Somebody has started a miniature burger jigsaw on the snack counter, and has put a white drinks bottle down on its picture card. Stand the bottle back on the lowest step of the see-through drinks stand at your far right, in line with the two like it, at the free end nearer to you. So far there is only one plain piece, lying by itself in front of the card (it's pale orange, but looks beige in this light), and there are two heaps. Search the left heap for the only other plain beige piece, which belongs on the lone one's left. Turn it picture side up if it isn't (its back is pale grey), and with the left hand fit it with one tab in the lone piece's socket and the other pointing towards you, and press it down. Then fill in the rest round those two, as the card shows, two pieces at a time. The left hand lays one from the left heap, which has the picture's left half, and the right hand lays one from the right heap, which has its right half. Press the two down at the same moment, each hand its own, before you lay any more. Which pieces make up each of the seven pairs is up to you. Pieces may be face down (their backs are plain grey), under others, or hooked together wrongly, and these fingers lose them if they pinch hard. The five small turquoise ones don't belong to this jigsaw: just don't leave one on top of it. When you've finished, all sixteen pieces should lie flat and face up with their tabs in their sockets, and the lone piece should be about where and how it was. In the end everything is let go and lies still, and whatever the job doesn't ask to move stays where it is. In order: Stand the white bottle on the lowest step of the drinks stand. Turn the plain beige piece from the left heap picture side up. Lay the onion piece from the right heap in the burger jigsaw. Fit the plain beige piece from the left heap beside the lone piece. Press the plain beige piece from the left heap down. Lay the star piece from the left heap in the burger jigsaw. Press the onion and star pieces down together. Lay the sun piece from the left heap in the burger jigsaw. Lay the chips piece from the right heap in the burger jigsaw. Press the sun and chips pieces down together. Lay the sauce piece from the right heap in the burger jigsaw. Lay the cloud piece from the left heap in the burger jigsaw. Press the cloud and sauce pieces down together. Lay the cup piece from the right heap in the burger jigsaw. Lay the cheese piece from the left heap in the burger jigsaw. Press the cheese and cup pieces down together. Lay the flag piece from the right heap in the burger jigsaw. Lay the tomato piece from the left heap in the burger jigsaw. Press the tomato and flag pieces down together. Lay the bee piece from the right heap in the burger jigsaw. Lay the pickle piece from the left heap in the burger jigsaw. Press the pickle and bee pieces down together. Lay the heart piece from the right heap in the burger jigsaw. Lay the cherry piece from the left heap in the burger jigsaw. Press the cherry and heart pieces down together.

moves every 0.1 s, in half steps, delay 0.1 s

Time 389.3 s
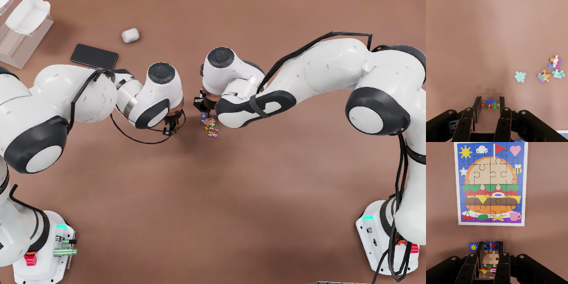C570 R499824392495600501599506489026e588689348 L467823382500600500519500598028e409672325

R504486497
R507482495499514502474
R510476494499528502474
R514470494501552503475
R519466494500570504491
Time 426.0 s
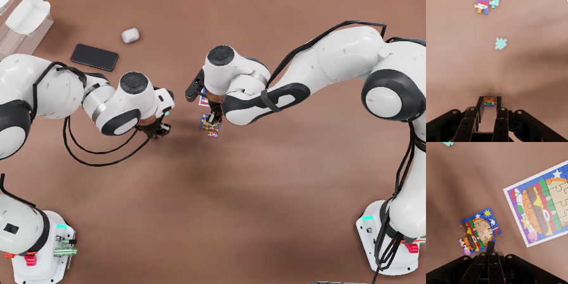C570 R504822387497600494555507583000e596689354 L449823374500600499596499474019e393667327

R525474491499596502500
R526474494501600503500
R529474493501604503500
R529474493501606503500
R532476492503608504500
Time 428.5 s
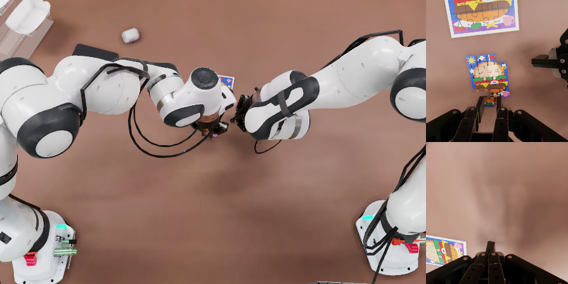C570 R515821386457590507504509400000e606679349 L495823375501600497596498473019e412681335

R507496504 L499512511
R506498501 L502508505
R507500499 L503504504
R507502499
R504502500
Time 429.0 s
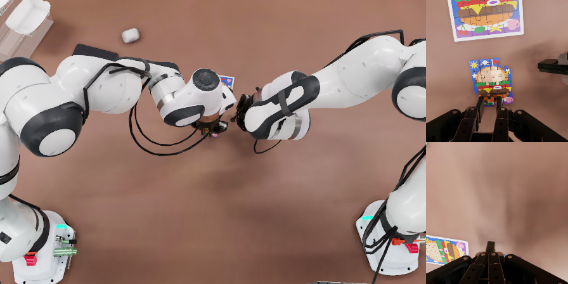C570 R516820387457590508501510400000e606679350 L494824377500600499597500474019e413682336

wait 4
L498500499
L496502498
L496506500
L496508500
L496508500
L496506500
L496506500
L496506498
L496506498
L496504498
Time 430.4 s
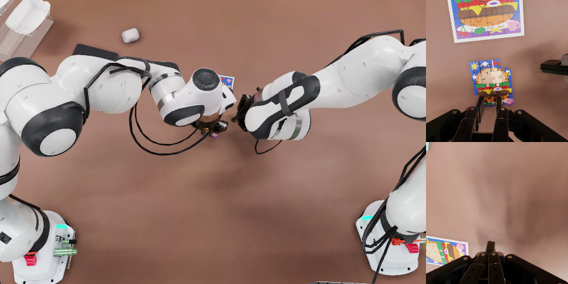C570 R516821387457590508502510401000e607679350 L494825377500600499597500474019e413683336

hold
hold
hold
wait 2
L499498502500500500507
L499498502500500500507
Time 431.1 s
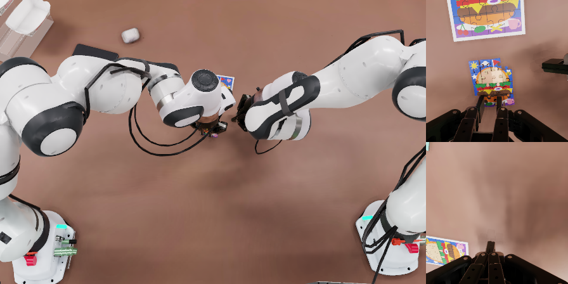C570 R516821387457590508502510401000e607679350 L494825377500600499597500474019e413683336

L500498500500500500506
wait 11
L500488500
L500478500
L500478500
L498482499
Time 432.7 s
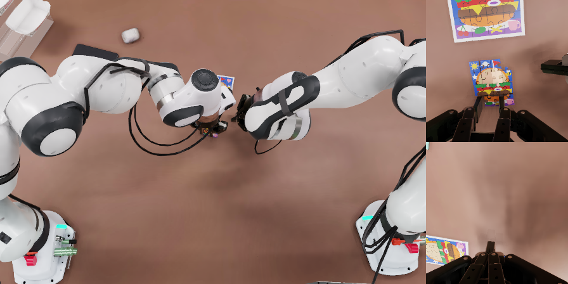C570 R516821387457590508502510401000e607679350 L494825378500600500597500474026e413682336

L496482495499482502474
L495482493499462502474
L493480492498438504476
L491478491496422503491
L492480489496408503500
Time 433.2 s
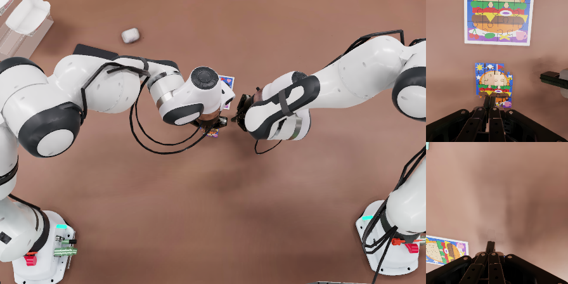C570 R516821387457590508502510401000e607679350 L495822379501600501600499492000e413681335

L493480487496400503500
L494484486496392503500
L495486484495388502500
L498490483488388496500
L497492485484390492500
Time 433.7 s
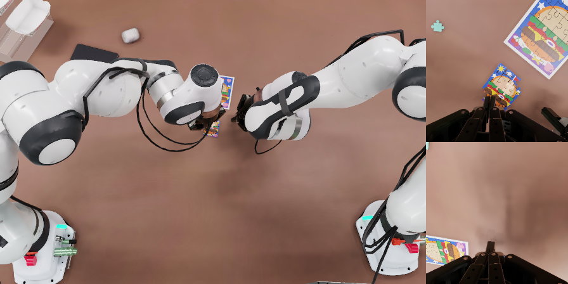C570 R516821387457590508502510401000e606679350 L494820380501600501584499554000e414680331

L498496487477394479500
L499498493475400466500
R470496500 L498500495477406458500
R441490500 L492500494481410456500
R412494498 L491500491486418458500
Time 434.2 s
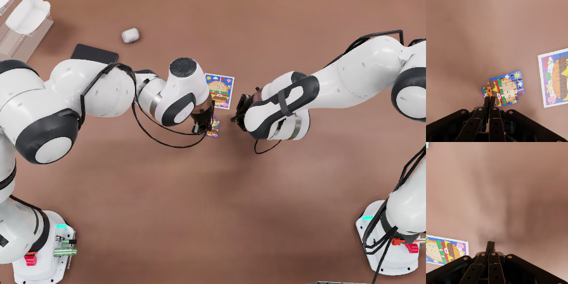C570 R515821387457590508502510401000e605679349 L496820379520598493535499594000e411678332

R394496498 L492498489489424460500
R422498497 L492504489495446472500
R454502501 L491512491496466482500
R486506504 L495516497498482492500
R506508510 L500518500498492495500
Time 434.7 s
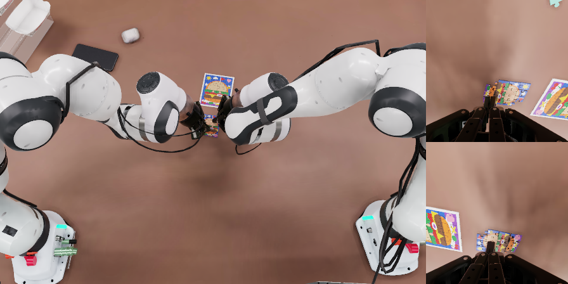C570 R500820386457590509504511401000e594681344 L495819378541591501497500600000e405677337

R509506509 L504518502
R505502507 L504516500
R503500504 L504514500
L504514500
L504512500
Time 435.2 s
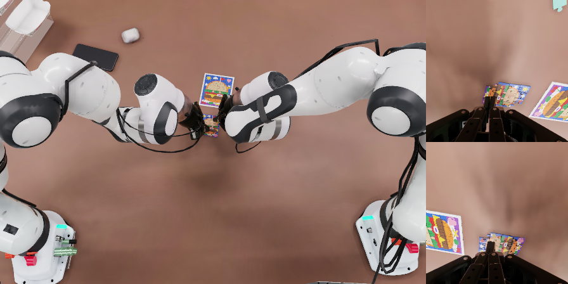C570 R501821387457590509502510401000e594682344 L494820378542591502495500600000e404678338

L506510501
R497498496 L507506504
L506502506
L504498505
hold
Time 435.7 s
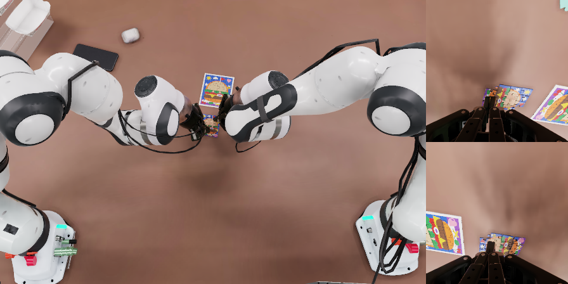C570 R501821387457590508502510401000e594682345 L495822378543591502494501600000e405679339

hold
hold
hold
hold
hold
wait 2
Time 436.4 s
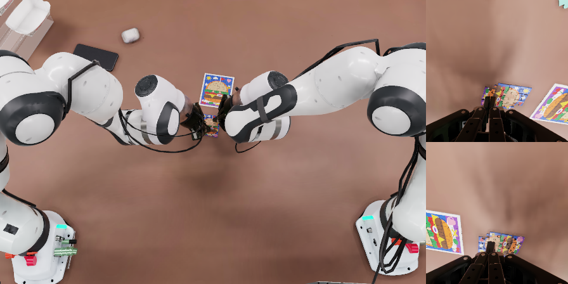C570 R501820387457590508502510401000e594682345 L495822379543590502494501600000e405679339

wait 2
R503504499 L497502496
R504508497 L496506495
R502510496 L496508495
R503514495 L496512495
R503518495 L496514495
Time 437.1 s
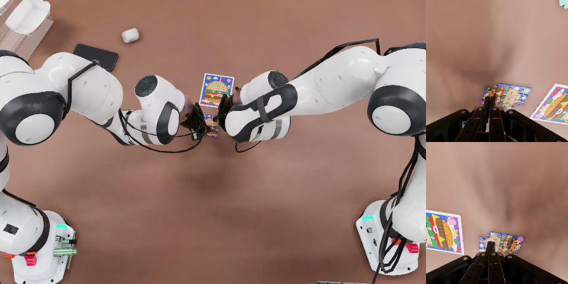C570 R501820387457590508502510400000e595682345 L495822378543590502494501600000e405679339

R503520495 L496518495
R504520497 L495518497
R503520499 L495518497
R504518497 L495518497
R506518494503500499500 L493518496499498502500
